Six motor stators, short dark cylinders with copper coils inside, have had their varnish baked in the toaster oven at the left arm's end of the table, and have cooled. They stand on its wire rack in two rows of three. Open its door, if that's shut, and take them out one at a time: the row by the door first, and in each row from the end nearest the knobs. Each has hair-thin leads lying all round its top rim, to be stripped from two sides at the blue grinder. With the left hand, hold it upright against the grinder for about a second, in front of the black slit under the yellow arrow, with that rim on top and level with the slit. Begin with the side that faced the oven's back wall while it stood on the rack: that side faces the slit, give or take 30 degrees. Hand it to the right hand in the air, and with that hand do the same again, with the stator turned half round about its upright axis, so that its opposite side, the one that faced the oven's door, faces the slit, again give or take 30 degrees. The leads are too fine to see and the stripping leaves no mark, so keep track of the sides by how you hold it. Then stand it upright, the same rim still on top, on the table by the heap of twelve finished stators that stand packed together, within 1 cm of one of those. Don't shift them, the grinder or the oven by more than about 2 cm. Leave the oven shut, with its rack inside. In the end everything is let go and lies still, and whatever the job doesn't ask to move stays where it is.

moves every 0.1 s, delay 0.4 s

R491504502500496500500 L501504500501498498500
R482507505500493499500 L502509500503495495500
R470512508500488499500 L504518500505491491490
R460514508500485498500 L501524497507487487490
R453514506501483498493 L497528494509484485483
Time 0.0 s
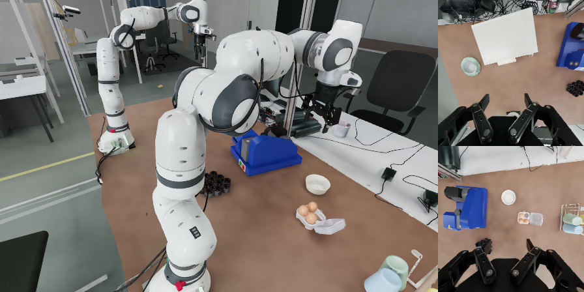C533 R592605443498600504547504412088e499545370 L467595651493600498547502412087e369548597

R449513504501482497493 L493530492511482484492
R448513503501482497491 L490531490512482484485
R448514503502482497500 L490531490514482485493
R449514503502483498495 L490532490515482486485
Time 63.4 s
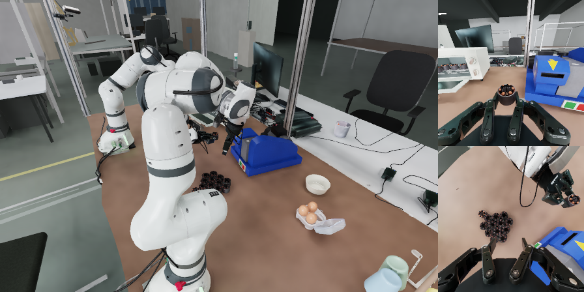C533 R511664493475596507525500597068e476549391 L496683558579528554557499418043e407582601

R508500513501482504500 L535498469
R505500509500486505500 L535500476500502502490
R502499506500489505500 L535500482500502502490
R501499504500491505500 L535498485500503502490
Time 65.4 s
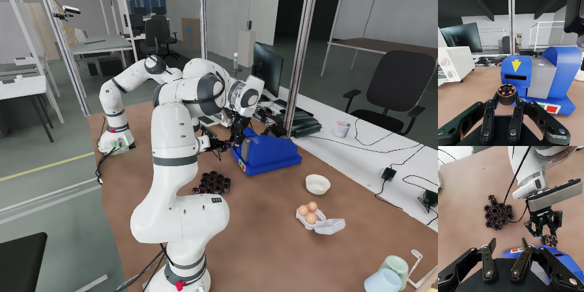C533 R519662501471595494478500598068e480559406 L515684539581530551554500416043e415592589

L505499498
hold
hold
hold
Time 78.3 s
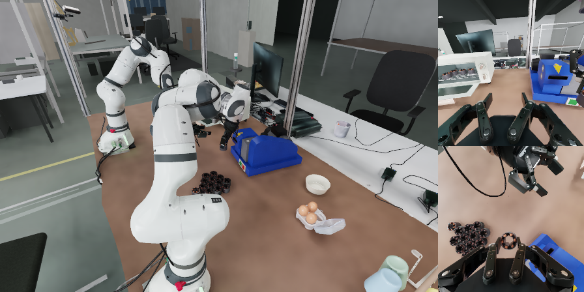C533 R508676522475596510540501592043e476568415 L484676568580528553555502416075e395568605

R496500502502530502490 L474506547497495500495
R496500502502530502490 L475505546497496500495
R497500503503530502490 L477503545497497499494
R497500502503530502490 L477502545498497499500e472486511
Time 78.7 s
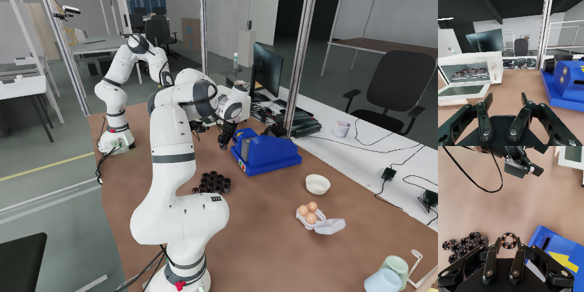C533 R509676524479596517564500577043e474566413 L480675583575528559561502421074e390565609

R497499502502530502490 L477502545498497499500e473488512
R498499502502529502490 L476504544498496499500
R498499503502529502490 L476506543497496500500
R500500503502529501490 L477506542497496499500
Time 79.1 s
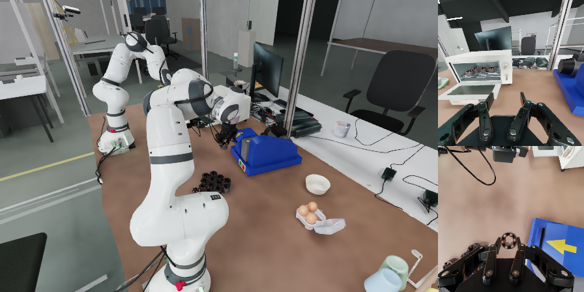C533 R509676526486596523584499555043e471565412 L477676598571529565567502426069e384563614

R501501503502530501490 L478505542497497499495e475491508
R502503504502530500490 L478504542498497499495e475491508
R503504505502529499490 L477506543497496499489
R505505505501529498490 L477507543497496500493
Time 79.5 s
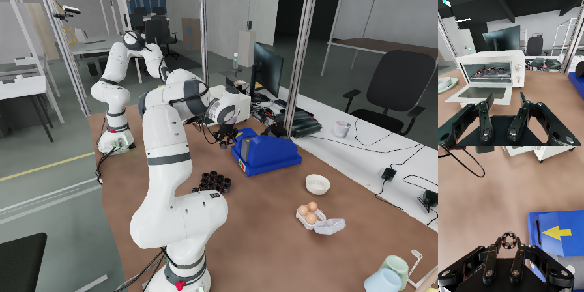C533 R509676527492596526596500529043e467565412 L473676613566528570572502431068e378562619

R506506506501529498490 L478506542497496500494
R507506506500529497490 L478506542498496500500e477494506
R508505507500528497490 L480505542498496499500e478495507
R508504508500528496490 L481506542498496499500
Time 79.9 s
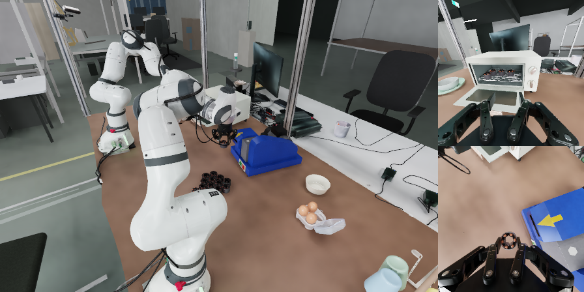C533 R508675528498596529600502499043e464565411 L469676627562528574576502435059e372561623

R508503510500528496490 L484509542497497500500
R508502510500528496490 L488510543497497500500
R508502510500528496490 L494511543497498500500
R508502509499528496490 L499512543497498500500e489508515
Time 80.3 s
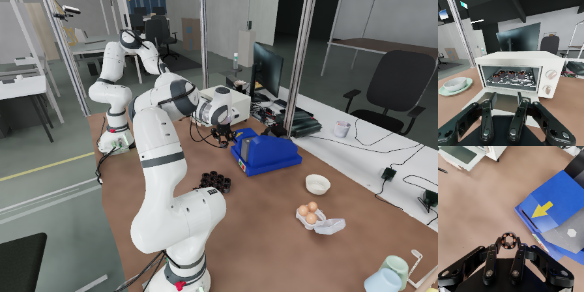C533 R509676529505596527595503470043e459567412 L465676642557527578580502440056e367561626

R508502509499528496490 L505515541497500500500e493513518
R507502509499527496490 L510519538496501501500
R507501508499519496490 L508520526496501501500
R511501508499515496490 L510523520495501502500
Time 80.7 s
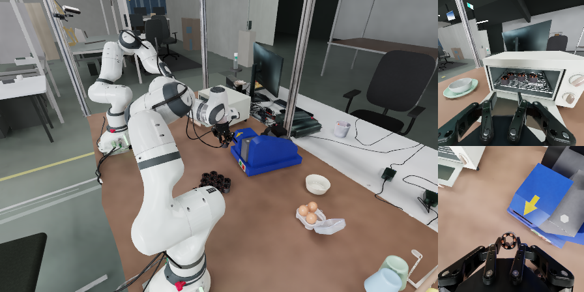C533 R510677530513596525583503444043e455571414 L463677656553527580583502444056e363561629

R514501508499513496490 L511523515495502501500
R516501507499512497490 L512523512495502501500
R515501507500510497490 L511522511496502501500e507513510
R513502507500507497490 L508520505496502502500e508509505
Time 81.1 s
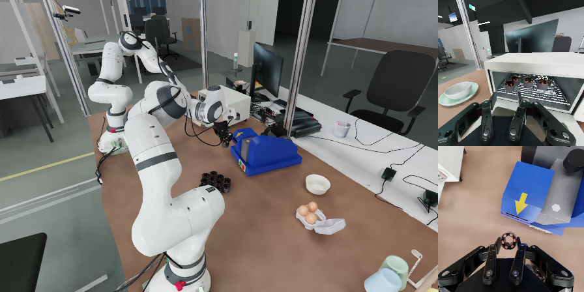C533 R511677532519596520566502425043e451576416 L465677669553525581584501445056e362564632

R512502506499506497490 L508518502497503502500
R512502506499505497490 L508515499497503501500
R512502506499504497490 L507515499497503501500
R513502507499504497490 L506516500497503501500
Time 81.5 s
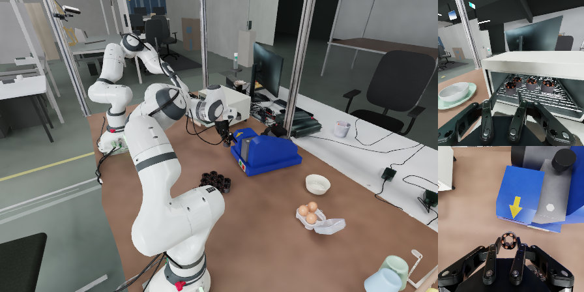C533 R513677533521596517558502418043e451578418 L468680675552526581584501445056e362567636

R513502506499504497490 L506518501496503501500e508506502
R513502506499504497490 L506518501496502502500e509506502
R511502506499503497490 L505517499497502501500
R508503505499502497490 L504515496497502501500
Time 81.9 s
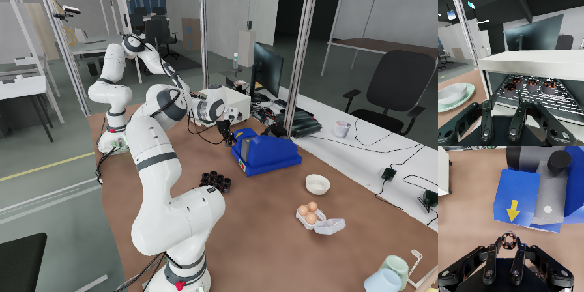C533 R515677534522596516554502416043e452580419 L470681677553526581583501445056e363568636

R506503504499501497490 L502515494496502501500
R504502503 L500514493496502501500
R504502503 L500514494496502501500
R504502502 L499514494496502501500
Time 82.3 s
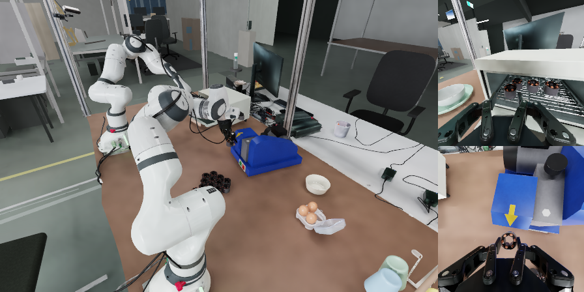C533 R518677535523596516551502414043e453581420 L472682679553526580583502444056e365569637

R504502502 L500512495497501500500
R504502501 L500508496
R503501501 L501504497
hold
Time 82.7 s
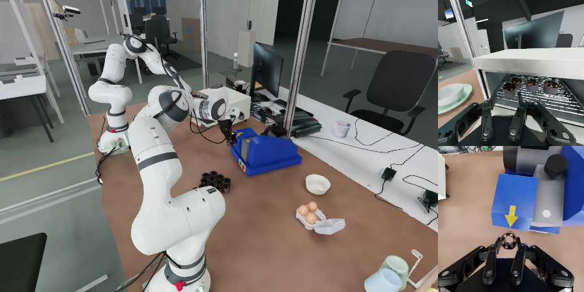C533 R518677535523596515551501414043e453582421 L472683679554528580583502444056e365569637

hold
L500497501
R499499499 L499498501
R499499499 L499498501
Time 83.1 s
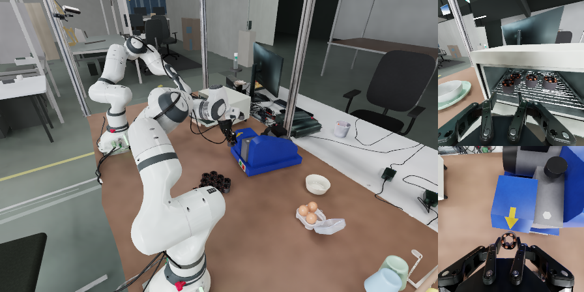C533 R519678535526596515551500414043e452583422 L472686677554530579582501443056e365570637

R498499499 L499498500
R498499499 L499498500
R498499499 L499498500
R498499499 L499498500
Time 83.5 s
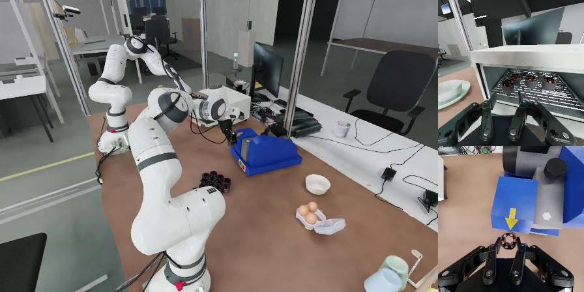C533 R519678536526595515551499414043e452584422 L472686677554530579582500443056e366570638

R498499499 L499498500
R498499499 L499498500
R498499499 L499498500
R498499499 L499498500
R498499499 L499498500
R498499499 L499498500
R498500499 L499498500
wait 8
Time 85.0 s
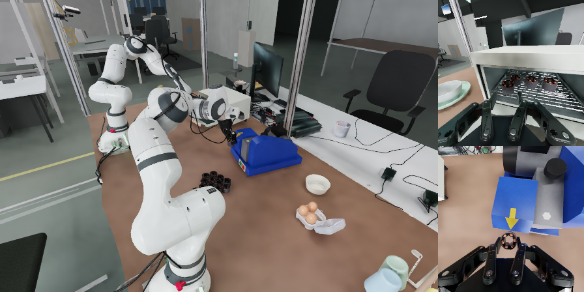C533 R519678536525596515551500414043e452584422 L472685678554529579582500443056e365570637

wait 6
R504500502
R507500503
R508500503
R510500504
R512500505
R512500506
R510500507
R507500507
R506500507
R506500507
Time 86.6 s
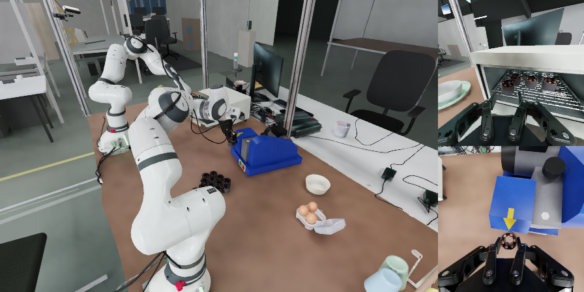C533 R520678535525596514550500413043e453583422 L472685678554529579582500443056e365570637

R506500507
R506500507
R506500506
R507499505
R507499505
R507499505
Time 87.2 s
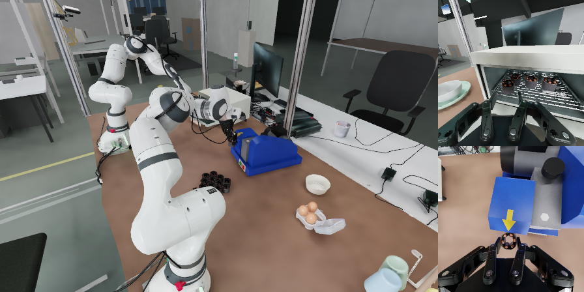C533 R520678535525596514550500413043e453583422 L472685677554529579582500443056e365570637

R507499505
R507499505
R507499505
R507499505
R500499497
R492499490
R484500478501497499490
R476500467501495499490
R477501456500488500490
R481501450499482500490
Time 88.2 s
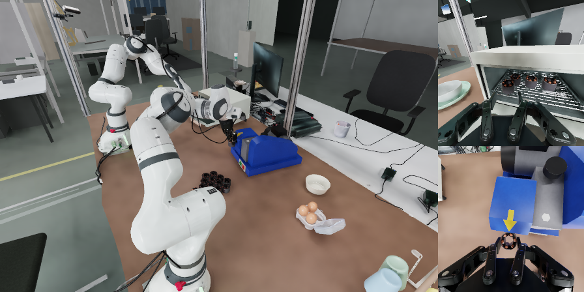C533 R520678535524596514550500413043e454583422 L472685677554529579582500443056e365570637

R490502447499477501490 Le504497495
R496502446499475502490 Le504496495
R498502447499474502490
R496502449500473503490
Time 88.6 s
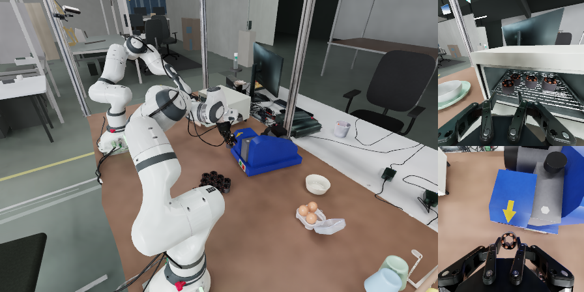C533 R516679531525595517556500417043e451579418 L472685678554529579582500443056e365570637

R494502451500473503490
R493502452500472503490
R494502453500472503490
R496501454500473503490
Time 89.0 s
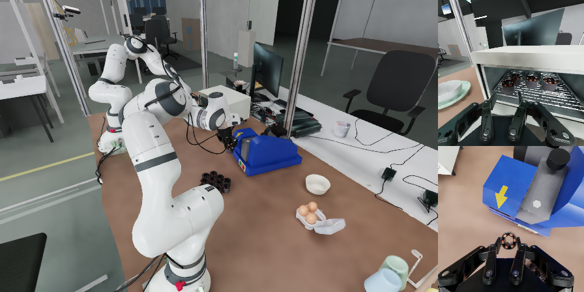C533 R517680519522595522575498434043e452569411 L472685678554529579582500443056e366570637

R497500455501473503490
R498499456501473503490 L500502500
R498499456501472503490 L500502500
R497500456501473503490 L500502500
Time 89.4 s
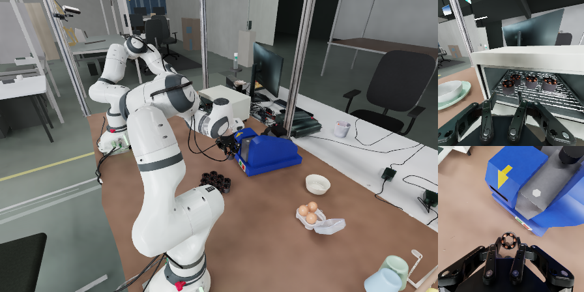C533 R517682507515595526590498457043e459559403 L472685678554529579582500443056e367569636

R497500456501473502490
R497501456502473502490 Le502498497
R497501457502474502490 L505501506e504501499
R497501457502474503490 L509501512
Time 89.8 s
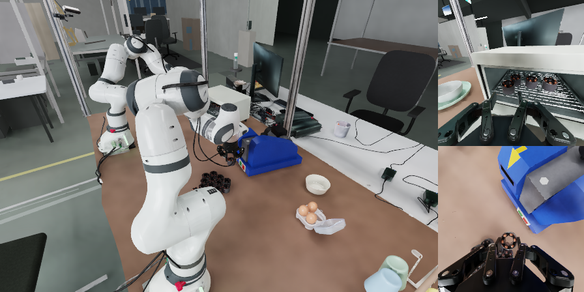C533 R518683496506596528599498485043e468553396 L472685678554529579582500443056e367569636

R497501458502475503490 L513501517
R495502458502475504490 L517501520
R494502458501475505490 L517503519
R493502458501475505490 L518505518
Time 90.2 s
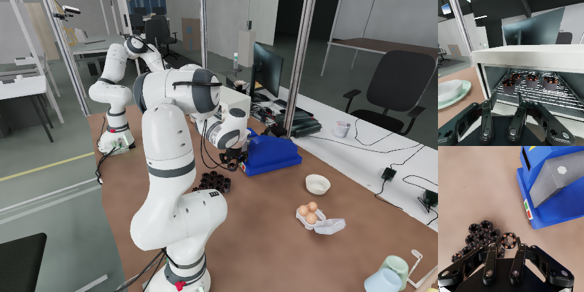C533 R519684485499596527599497514043e476548389 L471686678554529579582500443056e367569635

R493502458502475505490 L517508516
R493502458502474504490 L518510515
R493502458501474504490 L517513514e509517510
R494501458501474504490 L517514514e510517510
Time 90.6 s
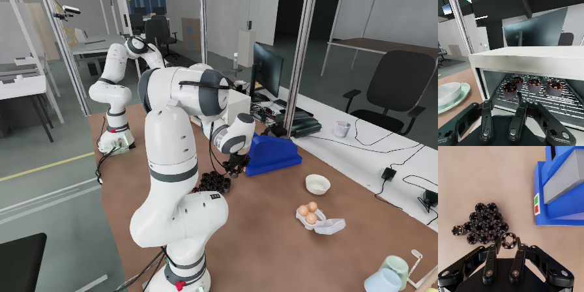C533 R521686474492596525591497541043e481546383 L474684683554529579583500444056e368569635

R495503463501478504490 L514516511
R495504467501481504490 L512517507
R494510478501487503490 L510518505
R493514487500492503490 L509519504
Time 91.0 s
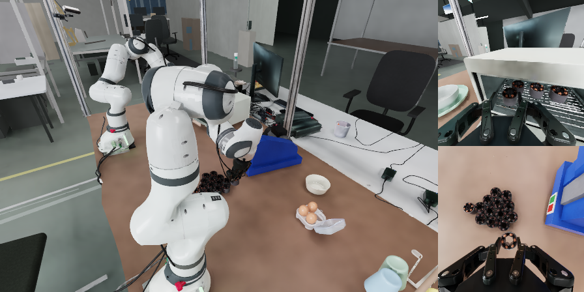C533 R521687463484596522576498565043e484544378 L476684686554529579583499444056e369570636

R492518495500497503490 L509516504
R493522501 L509514504
R493527505 L509512504
R496529507 L508511504e507511506
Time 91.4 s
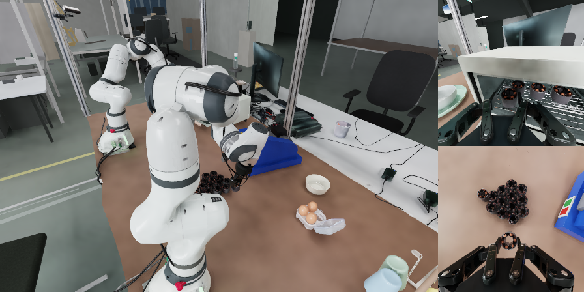C533 R522689456479596518562499578043e485544375 L477685688553529579583500444056e370571636

R499525507 L508510503e507510505
R501523508 L508510503
R502519507 L508508502
R502517507 L505507502
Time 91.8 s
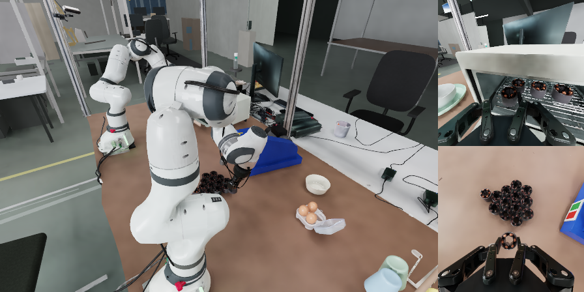C533 R518693456476595519560499580043e484545379 L478687688553530579583499444056e371572636

R502513505 L502505502
R502513504 L500502501
R501513504
R501514504 L499497500
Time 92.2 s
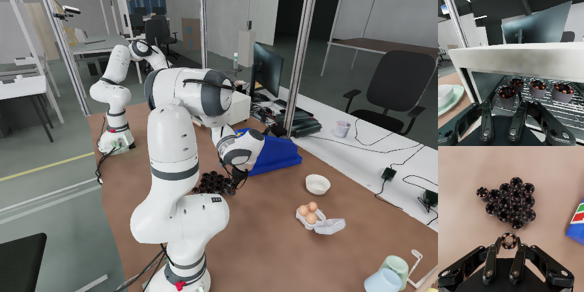C533 R517698458477596517559500580043e482547386 L479688688554529579582500443056e372573637

R501514504 L499497499
R502513503 L499497499
R503511502 L499497499
R504509501 L499497499
